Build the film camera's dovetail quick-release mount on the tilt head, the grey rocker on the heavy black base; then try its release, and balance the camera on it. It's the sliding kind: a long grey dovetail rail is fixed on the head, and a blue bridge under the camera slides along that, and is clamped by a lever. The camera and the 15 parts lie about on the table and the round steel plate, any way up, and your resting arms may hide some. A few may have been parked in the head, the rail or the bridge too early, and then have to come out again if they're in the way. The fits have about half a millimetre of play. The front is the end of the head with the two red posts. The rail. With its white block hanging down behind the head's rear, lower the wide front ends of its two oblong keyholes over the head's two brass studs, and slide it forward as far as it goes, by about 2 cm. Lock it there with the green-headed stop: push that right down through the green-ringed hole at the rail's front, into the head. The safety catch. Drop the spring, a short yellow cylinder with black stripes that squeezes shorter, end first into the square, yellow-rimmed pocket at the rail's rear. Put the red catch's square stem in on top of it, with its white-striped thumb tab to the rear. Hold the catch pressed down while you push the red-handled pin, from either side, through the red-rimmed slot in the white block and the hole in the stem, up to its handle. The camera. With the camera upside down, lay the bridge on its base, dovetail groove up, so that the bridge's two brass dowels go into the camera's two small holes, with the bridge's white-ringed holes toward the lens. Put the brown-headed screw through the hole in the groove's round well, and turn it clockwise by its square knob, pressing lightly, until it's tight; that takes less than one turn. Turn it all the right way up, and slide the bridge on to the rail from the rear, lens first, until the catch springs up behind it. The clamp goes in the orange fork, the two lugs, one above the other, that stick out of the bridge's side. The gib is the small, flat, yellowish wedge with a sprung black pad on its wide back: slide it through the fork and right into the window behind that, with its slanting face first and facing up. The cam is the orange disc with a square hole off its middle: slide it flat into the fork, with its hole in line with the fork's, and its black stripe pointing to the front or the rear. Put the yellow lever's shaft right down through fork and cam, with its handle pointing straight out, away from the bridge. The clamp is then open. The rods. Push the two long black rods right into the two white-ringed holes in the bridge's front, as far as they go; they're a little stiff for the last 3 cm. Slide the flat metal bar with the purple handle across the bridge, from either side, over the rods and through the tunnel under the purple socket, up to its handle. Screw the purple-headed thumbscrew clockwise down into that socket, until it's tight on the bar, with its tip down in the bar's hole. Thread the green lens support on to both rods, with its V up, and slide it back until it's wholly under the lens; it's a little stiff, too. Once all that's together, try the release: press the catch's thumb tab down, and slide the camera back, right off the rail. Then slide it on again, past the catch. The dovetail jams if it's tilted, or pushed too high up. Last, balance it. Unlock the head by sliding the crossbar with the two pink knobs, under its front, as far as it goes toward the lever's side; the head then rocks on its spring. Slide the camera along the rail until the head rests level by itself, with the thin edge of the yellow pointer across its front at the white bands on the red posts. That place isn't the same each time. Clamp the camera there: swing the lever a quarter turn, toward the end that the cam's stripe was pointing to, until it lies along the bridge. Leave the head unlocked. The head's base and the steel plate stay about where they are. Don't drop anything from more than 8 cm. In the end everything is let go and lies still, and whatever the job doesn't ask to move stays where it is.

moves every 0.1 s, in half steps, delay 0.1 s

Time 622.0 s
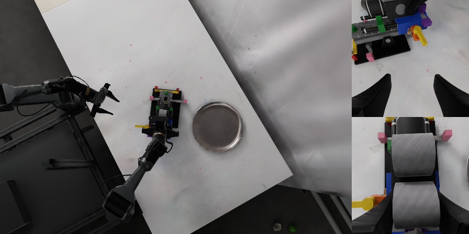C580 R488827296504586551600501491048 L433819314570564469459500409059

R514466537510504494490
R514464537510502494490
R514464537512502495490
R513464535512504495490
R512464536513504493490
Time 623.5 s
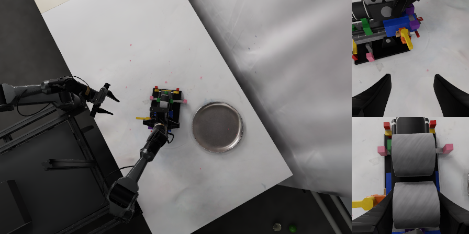C580 R489827305504586551600501491048 L433819314570564469459500409059

R513460539513504493490
R513460539512504495490
R512460536514504496490
R512460536515504494490
R511458538515502494490
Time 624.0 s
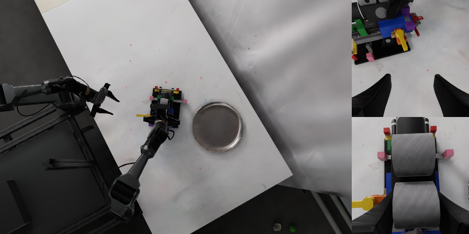C580 R489827309504586551600501491048 L433819314570564469459500409059

R513458539515504494490
R513458539515504494490
R511458538512504495490
R511458538512504495490
R512458532514504496490
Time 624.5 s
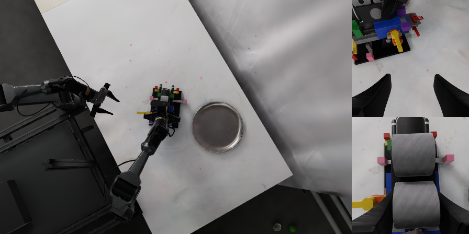C580 R489827312504586551600501491048 L433819314570564469459500409059

R511458525515502494490
R509458521515502494490
R509458521515502494490
R509458521515502494490
R509458521515502494490
R509458521515502494490
R509458521515502494490
R508468518511502497490 L504514521503492506500
R506480515508502498490 L507528541508482511500
R506490510505502498490 L512550578517466519476
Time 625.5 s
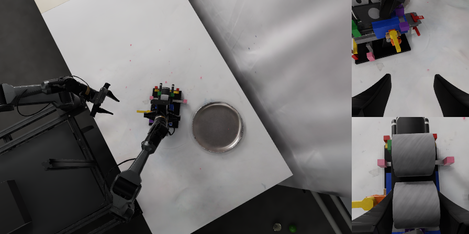C580 R489827313504586551600501491048 L433819315570565470461501408059

R503500506503502499490 L516568607523454524476
R503508504500502500490 L524572634530444521488
R502516501496502503490 L527568645534442517500
R502516501497502501526 L548554644537448500500
R502514501497502501526 L557542628538458489500
